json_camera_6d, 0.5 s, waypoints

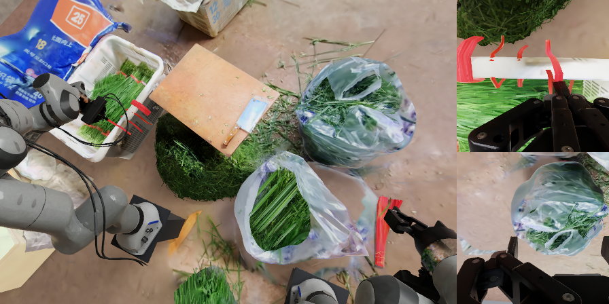R 444 154 571, 33 -21 92, -91 -32 26, 88. L -596 -164 1159, 17 26 95, -53 83 -13, 1. Camera 1444, -17 -26 -95
{"right": {"position": [0.444, 0.154, 0.571], "rotation": [-0.239, 0.926, 0.293, -0.913, -0.317, 0.258], "gripper": 0.088}, "left": {"position": [-0.596, -0.164, 1.159], "rotation": [0.829, 0.487, -0.275, -0.535, 0.835, -0.132], "gripper": 0.001}}

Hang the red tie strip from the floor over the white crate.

{"right": {"position": [0.444, 0.154, 0.571], "rotation": [-0.239, 0.926, 0.293, -0.913, -0.317, 0.258], "gripper": 0.088}, "left": {"position": [-0.623, -0.173, 1.209], "rotation": [0.829, 0.482, -0.283, -0.532, 0.836, -0.135], "gripper": 0.000}}
